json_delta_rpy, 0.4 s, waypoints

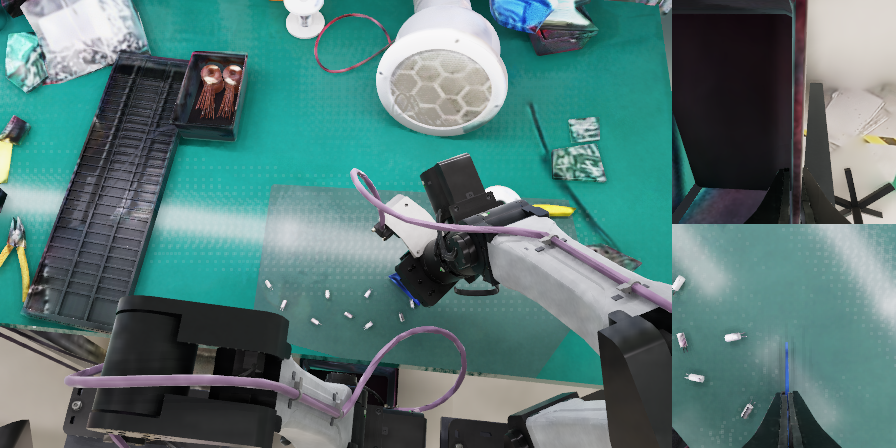R 216 -79 54, 10 34 -94, 76 -63 -14, 0. L 21 7 -52, 12 3 -99, -99 -2 -12, 4. Camera -69 -7 840, 41 4 -91, 10 -99 0

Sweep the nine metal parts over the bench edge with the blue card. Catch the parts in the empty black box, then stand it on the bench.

{"right": {"position": {"x": -41.9, "y": 15.7, "z": 0.0}, "rotation": {"roll": -0.9, "pitch": 0.5, "yaw": -2.3}}, "left": {"position": {"x": 2.1, "y": -8.4, "z": 0.7}, "rotation": {"roll": -0.6, "pitch": -0.4, "yaw": -1.5}, "grip": 0.00}}
